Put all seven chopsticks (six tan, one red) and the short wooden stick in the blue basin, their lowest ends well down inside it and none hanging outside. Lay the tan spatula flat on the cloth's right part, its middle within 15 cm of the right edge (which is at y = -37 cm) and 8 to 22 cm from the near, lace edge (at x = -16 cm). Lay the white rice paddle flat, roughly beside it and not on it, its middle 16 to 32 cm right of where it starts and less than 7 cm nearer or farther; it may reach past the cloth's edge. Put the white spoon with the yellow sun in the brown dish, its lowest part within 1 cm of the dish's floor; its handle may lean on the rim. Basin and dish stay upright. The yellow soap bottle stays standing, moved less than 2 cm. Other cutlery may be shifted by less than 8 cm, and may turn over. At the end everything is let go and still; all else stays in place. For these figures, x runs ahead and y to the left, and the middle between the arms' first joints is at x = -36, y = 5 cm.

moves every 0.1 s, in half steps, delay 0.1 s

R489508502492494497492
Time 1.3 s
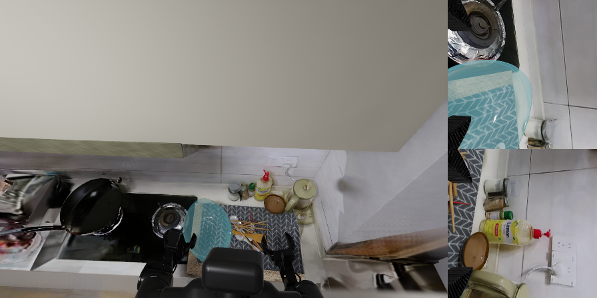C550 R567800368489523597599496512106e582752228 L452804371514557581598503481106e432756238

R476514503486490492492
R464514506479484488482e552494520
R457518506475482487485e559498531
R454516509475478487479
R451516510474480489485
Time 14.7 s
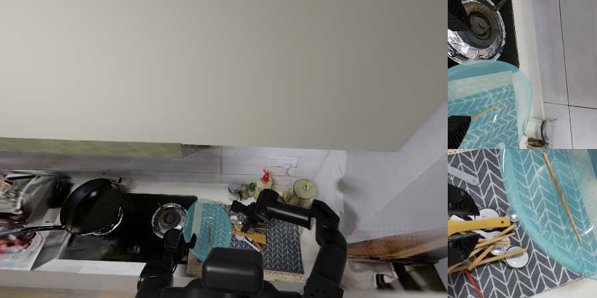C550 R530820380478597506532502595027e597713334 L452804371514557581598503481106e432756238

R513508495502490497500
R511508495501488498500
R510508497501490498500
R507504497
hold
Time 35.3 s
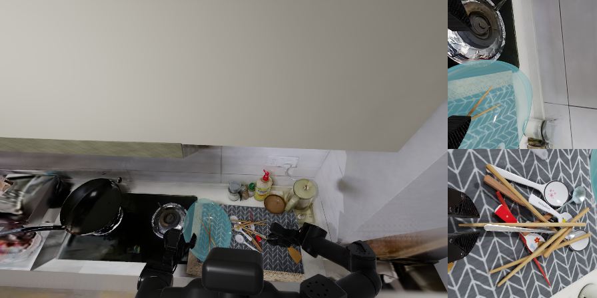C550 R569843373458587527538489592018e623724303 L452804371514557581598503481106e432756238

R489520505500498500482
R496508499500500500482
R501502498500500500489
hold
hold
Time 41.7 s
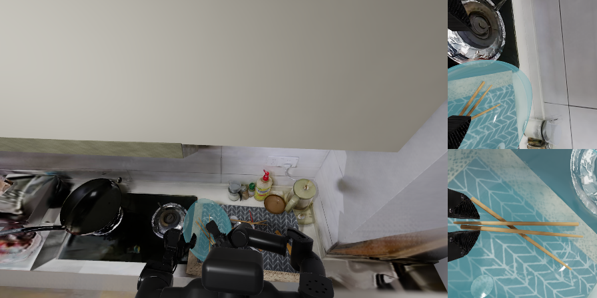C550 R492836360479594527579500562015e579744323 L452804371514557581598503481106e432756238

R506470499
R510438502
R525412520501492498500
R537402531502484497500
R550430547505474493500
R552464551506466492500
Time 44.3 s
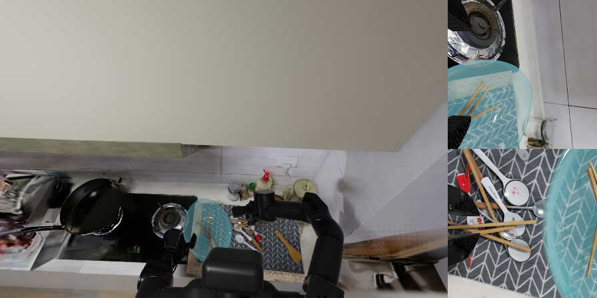C550 R539823391489599508478490597023e591705339 L452804371514557581598503481106e432756238

R512500511500492497500
R509500511500492497500
R508498510
R502498504
hold
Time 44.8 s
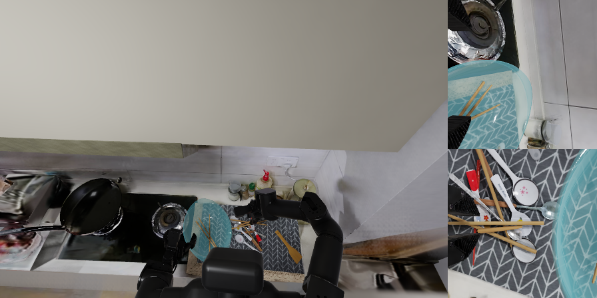C550 R542824393491599508473490596023e590705339 L452804371514557581598503481106e432756238

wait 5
R498530503
R498560506
R501550498
R502552497500502500505
R497562508502502501505
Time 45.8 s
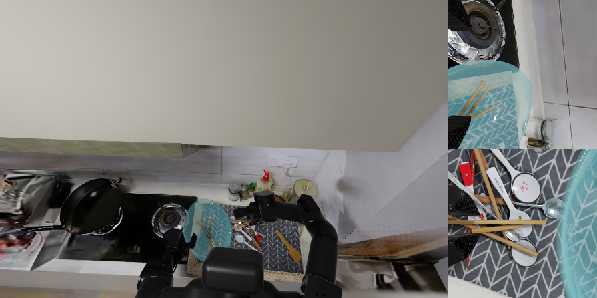C550 R541832395491599509473489596024e586711339 L452804371514557581598503481106e432756238

R497554498
R500540497
R499536502
R500526497498500499472
R499510494498500499472
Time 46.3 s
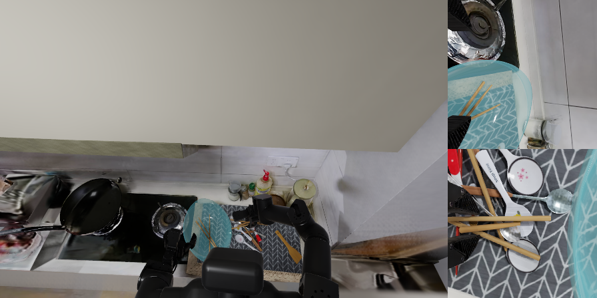C550 R541843395491599508473490596019e581718339 L452804371514557581598503481106e432756238

R500502500500500500482
R500502500500500500487
R500500500500500500487
R498500499500500500487
R506478499
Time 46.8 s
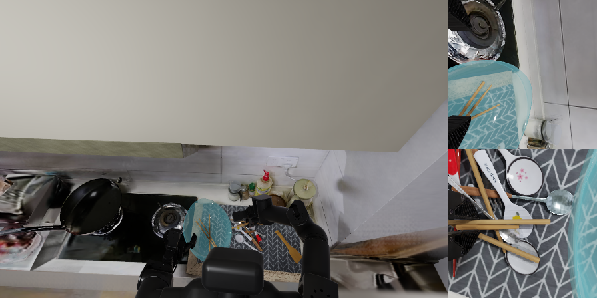C550 R541843395491599508473490596014e581718339 L452804371514557581598503481106e432756238

R510456502
R516428509
R519414508e552442500
R519414508e549446496
R513422509
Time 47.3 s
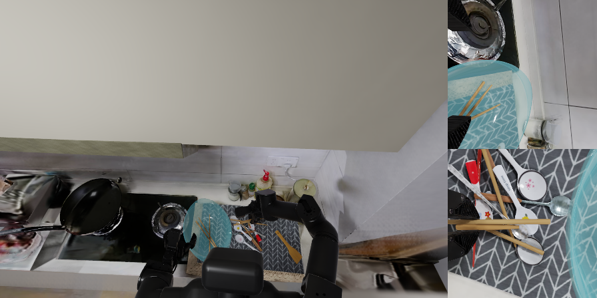C550 R545827396492599508473490596014e588709339 L452804371514557581598503481106e432756238

R505454506
R500484503
hold
hold
hold
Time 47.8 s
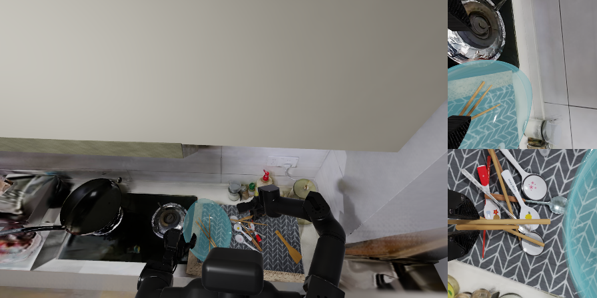C550 R545821397491599508473490596014e592704339 L452804371514557581598503481106e432756238

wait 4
R482498495502492504490
R462496491507484507490
R443492484511474508490
R435490481513468509490
R429490479512466511490
R432490479512468511490
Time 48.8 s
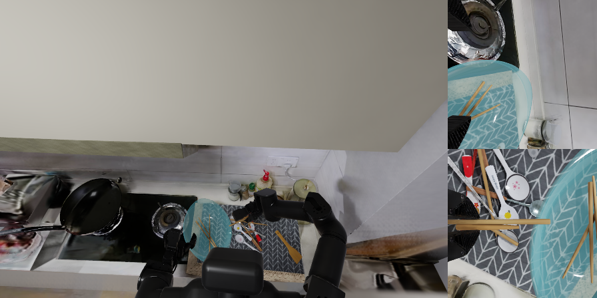C550 R533820394482597514456479587015e593703339 L452804371514557581598503481106e432756238

R432490479515468510490
R429490479515466510490
R428490477512466511490
R429490479512468511490
R459494488507482505490
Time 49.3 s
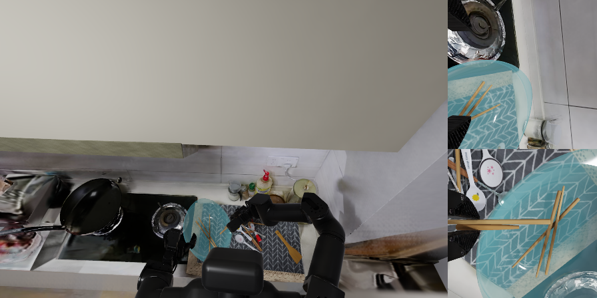C550 R513817388466592519434462565015e591703339 L452804371514557581598503481106e432756238

R460496487507480505490
R443492484513472509490
R429490479515468510490
R431492476513468509490
R430494478513466509490
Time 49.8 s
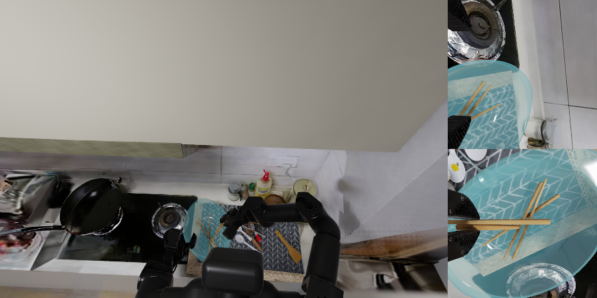C550 R498814384454587519424451543015e586704341 L452804371514557581598503481106e432756238

R432496479513468509490
R436514480511470508490
R441532480510470510490
R465530487507482505490
R489544495
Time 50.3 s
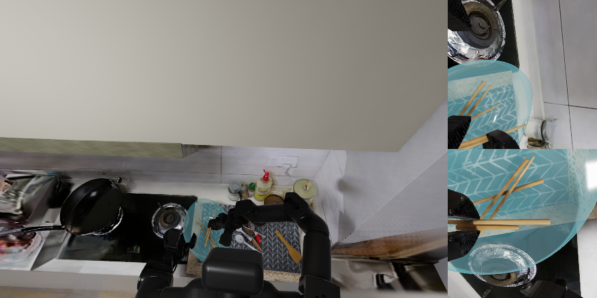C550 R484817380443581514421442519015e578708343 L452804371514557581598503481106e432756238

R496554499e488552489
R501558496e490558486
R496544495499500502490
R497532500
R498528499
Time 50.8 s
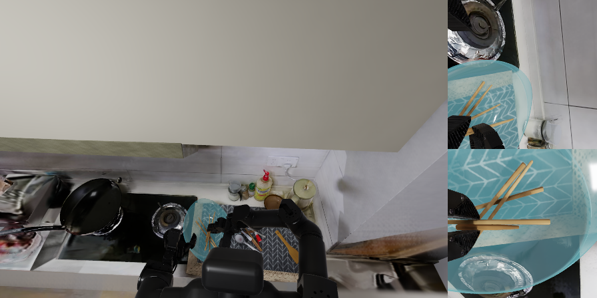C550 R482829379443581514421441517015e574718340 L452804371514557581598503481106e432756238

R501526498
R498520499e498528489
R498516499e501528488
R498514499
R500514500
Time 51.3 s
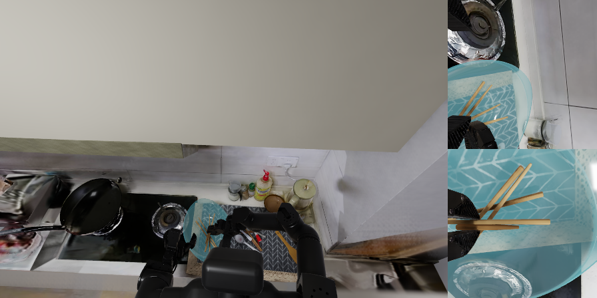C550 R483834379443581514421442517015e572723338 L452804371514557581598503481106e432756238

R497512500
R498510499500498500514
R498506499500498500513e504518491
R500504500500500500510e506516492
hold
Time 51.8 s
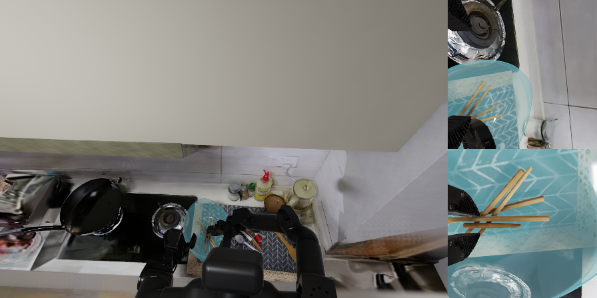C550 R482836379443581514421441516025e572725337 L452804371514557581598503481106e432756238

hold
hold
R505470503
R509440504
R516406511500502500500
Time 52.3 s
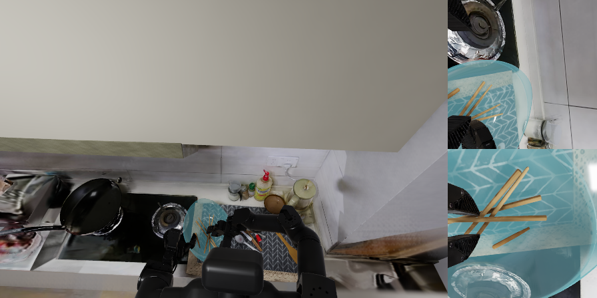C550 R484831379443581514421442517026e576723337 L452804371514557581598503481106e432756238

R522390511497502500500
R538416515490510503500
R553446518484518506500
R548474512486516502500
R548488512485518504500
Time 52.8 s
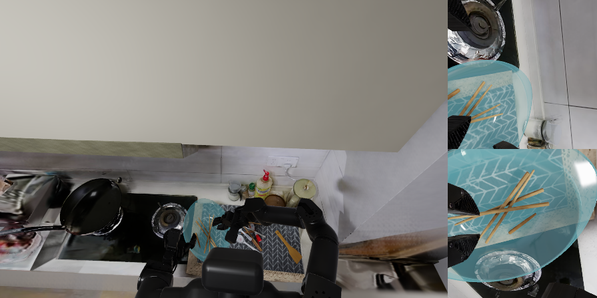C550 R494814382443581512424443531026e590714337 L452804371514557581598503481106e432756238

R556498510478522507500
R575506516475526504500
R573506515475528504500
R570506515475528504500
R571508513475526504500
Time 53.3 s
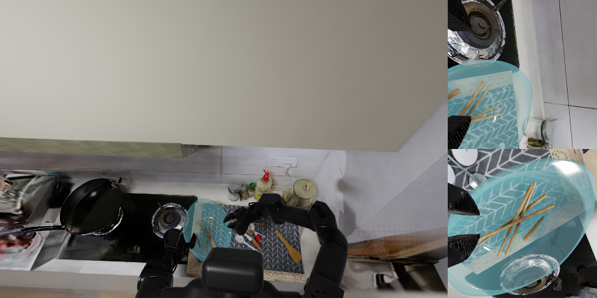C550 R510814384441580507438449560026e598714333 L452804371514557581598503481106e432756238

R573510515478528504500
R573512515480530501500
R572514512480530498500
R570514512480532498500
R570516512482532495500
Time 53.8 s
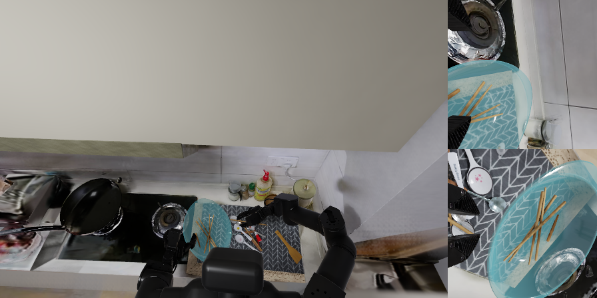C550 R528817388442581507459463583026e605715328 L452804371514557581598503481106e432756238

R568518511483532493500
R564518510484532491500
R564518510484532491500
R564518510484532491500
R562518512487530491500
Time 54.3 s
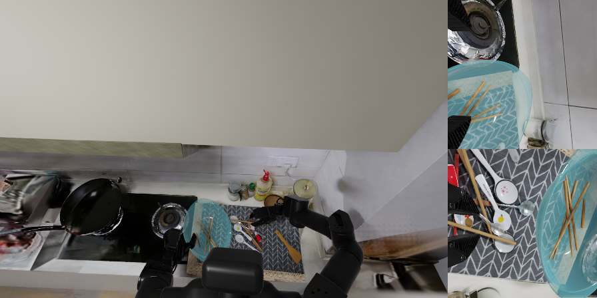C550 R546822391451586511485479597026e610714325 L452804371514557581598503481106e432756238

R535510505492516494500
R529508503492514497500
R534510507491518496500
R539512508492518494500
R527508504495512497500
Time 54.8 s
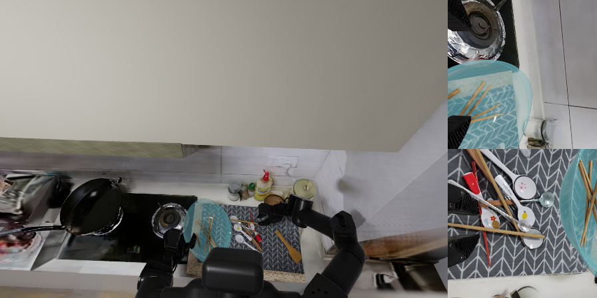C550 R556825393457590512501487599026e611714324 L452804371514557581598503481106e432756238

R520506502495510497500
R518506503495510497500
R515504503497508498500
R512502504497506498500
R513504502497506498500
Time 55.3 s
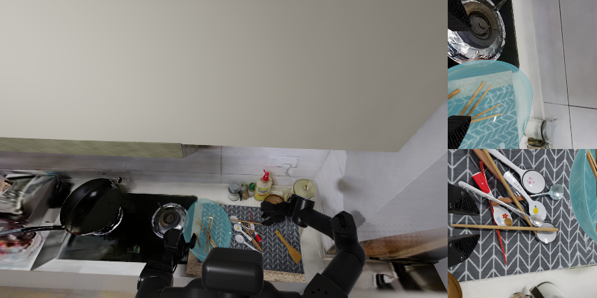C550 R560826393460591512508491599026e611714324 L452804371514557581598503481106e432756238

R514504505497508498500
R512504504496506499500
R504502501
hold
hold
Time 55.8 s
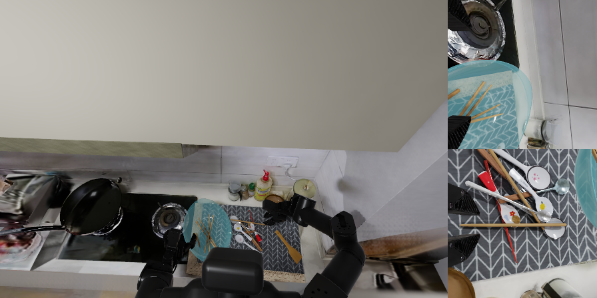C550 R563827394462592511513493599026e610715324 L452804371514557581598503481106e432756238

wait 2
R485526504
R475554507
R482546502
R486548502
R481556509
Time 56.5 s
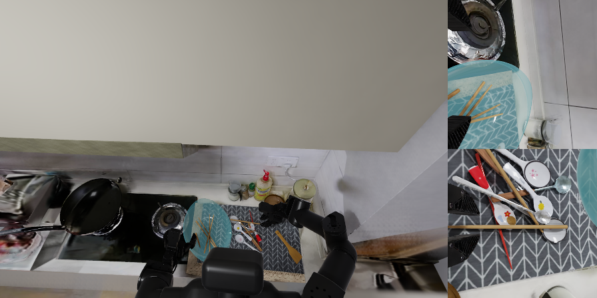C550 R559836396462592511513493599026e604721326 L452804371514557581598503481106e432756238

R482550502
R487538501
R493532507
R493520503500500500474
R500508500500500500474
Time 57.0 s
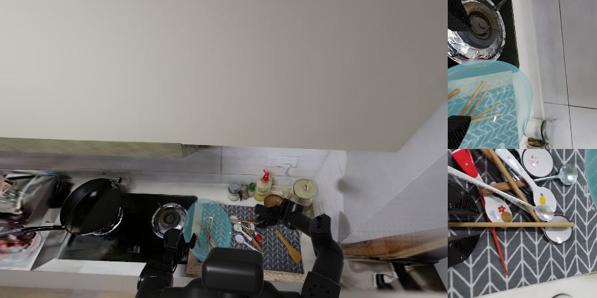C550 R555845396461592511512493599021e596728328 L452804371514557581598503481106e432756238

R503500502500500500483
R502500501500500500495
R500500500501500498495
R500500500501500498495
R500474500
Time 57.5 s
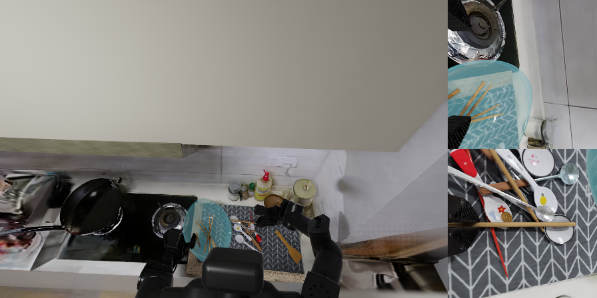C550 R555846396461592511512493599005e597726328 L452804371514557581598503481106e432756238

R506450502
R503418507
R501404506
R499404509
R498412506
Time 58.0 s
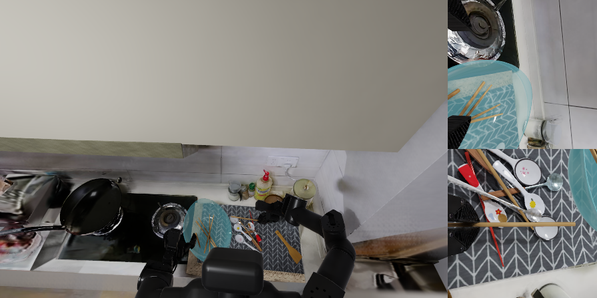C550 R555828396462592511513494599005e605717327 L452804371514557581598503481106e432756238

R499450504
R499482504
hold
hold
R504500501
R504500501
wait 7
R475496490498508503495
R449494479495518504495
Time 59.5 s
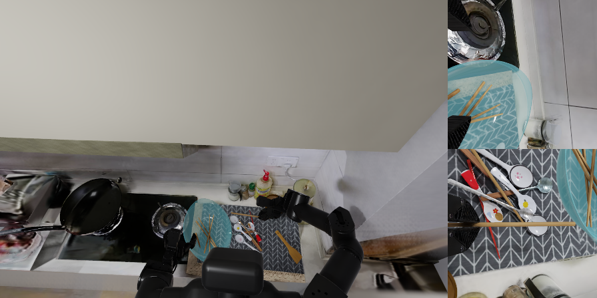C550 R554822396462592512516494599005e609712327 L452804371514557581598503481106e432756238

R429492472493518503495
R423492470493518503495
R426494473493518503495
R429494469493518503495
R427492471493520503495
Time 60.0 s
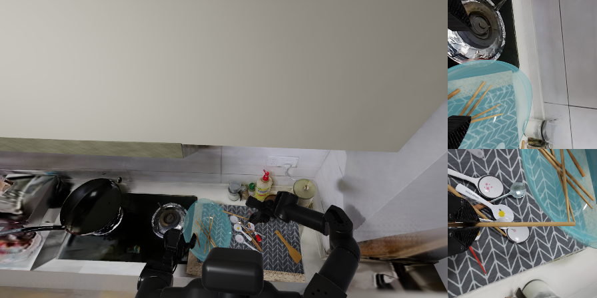C550 R540820390463592514533499594005e606713328 L452804371514557581598503481106e432756238

R427494471493518503495
R427494471492518504495
R429494469492520504495
R429494472493518503495
R427494471493518503495
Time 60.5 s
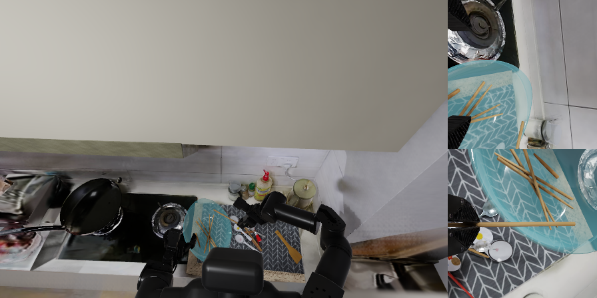C550 R521819383464592515552506585005e599718331 L452804371514557581598503481106e432756238

R427492471493520503495
R432494472493520503495
R430494471492520504495
R430496471492520504495
R432496472493518503495
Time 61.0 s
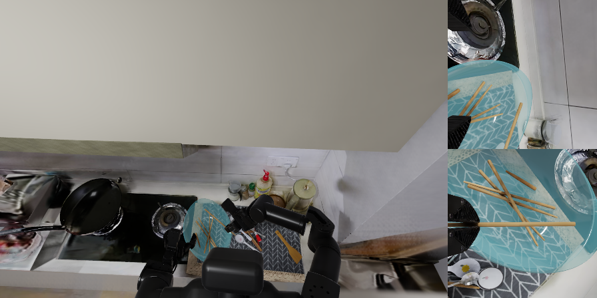C550 R504817376466592516567512573005e591725332 L452804371514557581598503481106e432756238

R432506472493518503495
R430516471492520504495
R442520471492518504495
R467540481496510502495
R484554491
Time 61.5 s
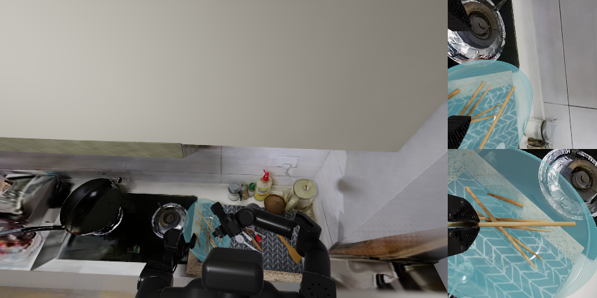C550 R490821371466592518577517561005e582732331 L452804371514557581598503481106e432756238

R494556491
R494542491
R496532495
R496528495
R499524494
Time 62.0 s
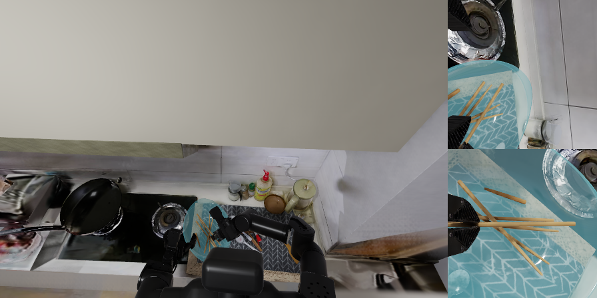C550 R489830371466592518577517561005e578736330 L452804371514557581598503481106e432756238

R499520494
R498518496
R496516495
R497516493
R496514495
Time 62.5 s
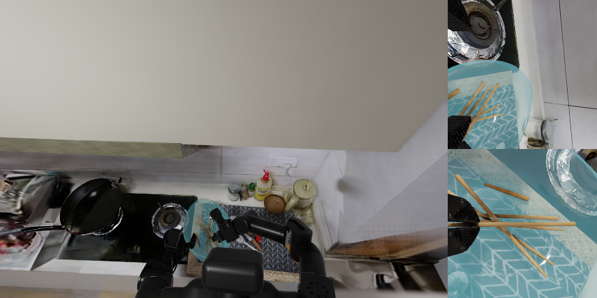C550 R489835371466592517577517561005e577737329 L452804371514557581598503481106e432756238

R498510496498500499514
R498506496497500500513
R498502496499500502510
hold
R498502496
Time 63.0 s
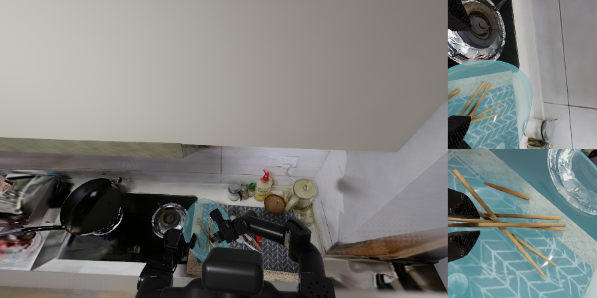C550 R489836371466592517577518561017e577737329 L452804371514557581598503481106e432756238

R498502496
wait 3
R506470499
R510438502
R529408511503502500500
R544396511
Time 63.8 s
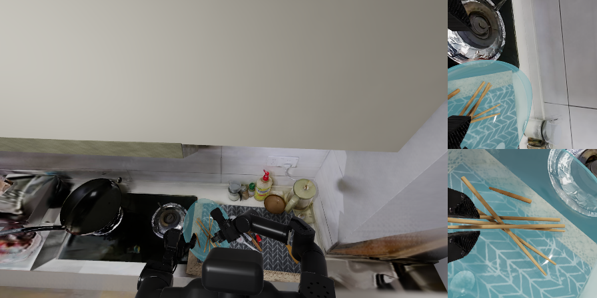C550 R491829369467593516578517560017e581736329 L452804371514557581598503481106e432756238

R558434504506502499500
R566472500507502497500
R572494487505502496500
R546496491
R546502491502502497500
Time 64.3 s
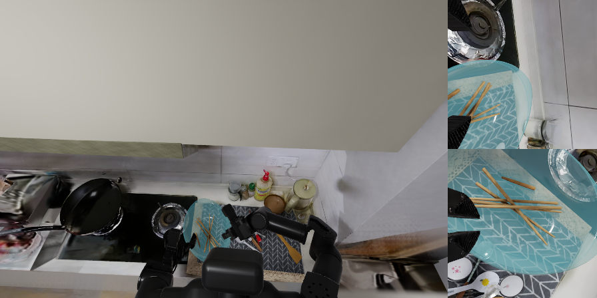C550 R507817369469593521579513559017e596730326 L452804371514557581598503481106e432756238

R560504488504504498500
R575508487505506496500
R549506486
R546506486502502497500
R560506488504502498500
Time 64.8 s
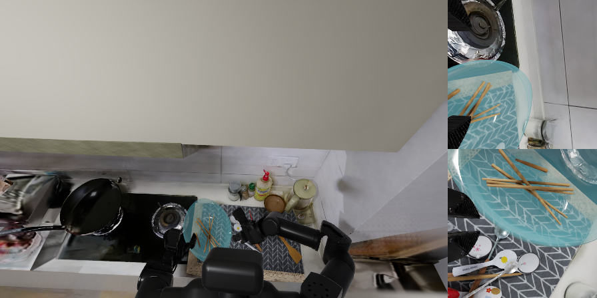C550 R521818367472592526581509557017e608728319 L452804371514557581598503481106e432756238

R575510484503504495500
R550506488
R547506489502502497500
R559506490504502498500
R566510486502504497500
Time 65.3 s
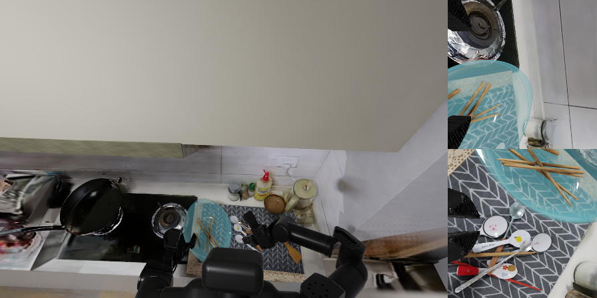C550 R537820365476592530583504556017e616725312 L452804371514557581598503481106e432756238

R549508486
R538506488501502498500e521498471
R535506493504502498500e517498473
R527504492
R522502493
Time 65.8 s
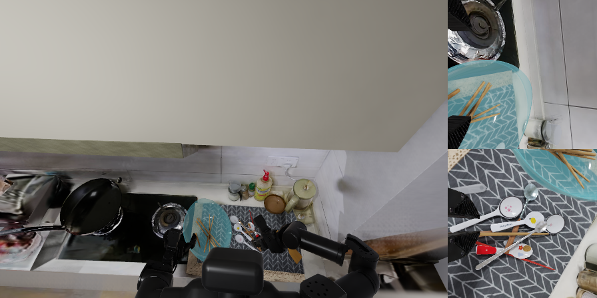C550 R547821363478592532584501554017e623722305 L452804371514557581598503481106e432756238

R518504495
R518504495501502498500
R516502494
R515502493
R514502498
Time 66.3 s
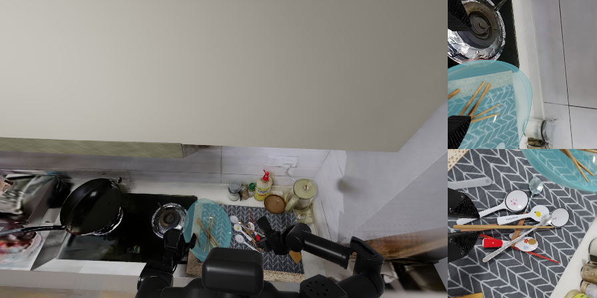C550 R551822362479592533585500553017e625721302 L452804371514557581598503481106e432756238

R511502498
R506502499
hold
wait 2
R494530508
R489556516501502498500
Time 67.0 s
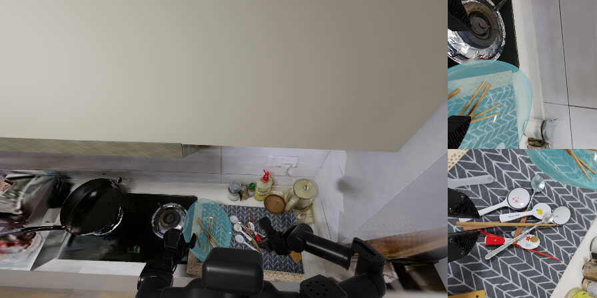C550 R552823362479592533585500553017e625721302 L452804371514557581598503481106e432756238

R490546508
R489546509
R488556521
R489548512
R494536508
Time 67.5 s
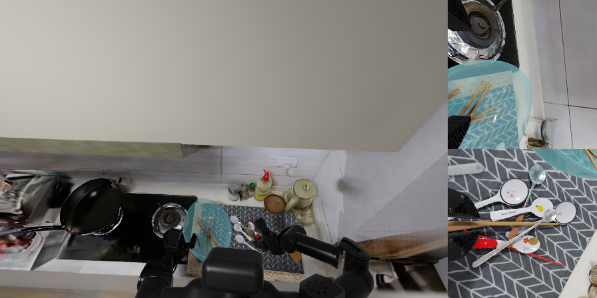C550 R549836366479592534585500553017e619728306 L452804371514557581598503481106e432756238

R494532513
R494520505502500501483
R498508499502500501483
R501502498499500502490
R501500498498500499494
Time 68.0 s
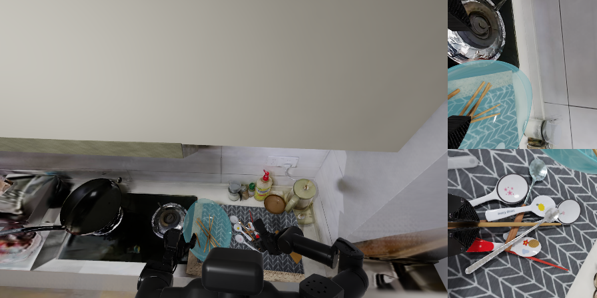C550 R548841368479591535585500553006e616731307 L452804371514557581598503481106e432756238

R503500500498500499494
R500500500500500500494
R511496484497500498494
R521490466493500495494
R527484458492500494494
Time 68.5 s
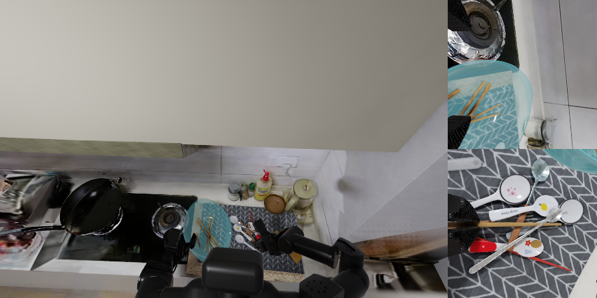C550 R549840366480592533585500552006e617730306 L452804371514557581598503481106e432756238

R527482458492500494494
R529474455492500494494
R533466450491500496494
R521476471
R509450494508500503494
